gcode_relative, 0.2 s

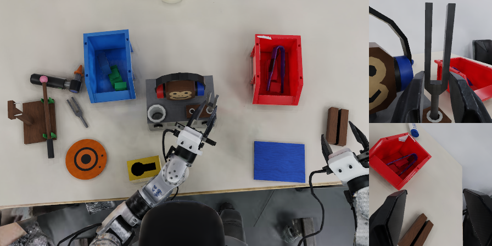R 259 -329 182, 95 16 -26, 29 -73 61, 56. L 336 -62 139, 86 -47 20, -48 -87 0, 23. Camera 89 -1 922, 26 0 -97, -2 -100 0

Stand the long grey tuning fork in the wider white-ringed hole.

T1 G91 G1 X0.0 Y0.0 Z0.0 A0.0 B0.0 C0.0 S55.6
T2 G91 G1 X0.0 Y-0.1 Z-2.9 A0.0 B0.0 C0.0 S10.5
